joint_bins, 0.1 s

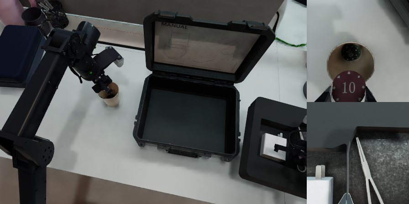R joints -9 80 82 -61 -2 -3, 344 -357 205, 48 -5 -88, -11 -99 0, 1. L joints -7 130 141 -89 6 32, 468 231 150, 14 -13 -98, -63 -77 1, 36. Camera 146 -7 778, 42 8 -91, 19 -98 0

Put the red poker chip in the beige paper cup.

128 128 128 128 128 128 0 128 124 113 139 128 128 99
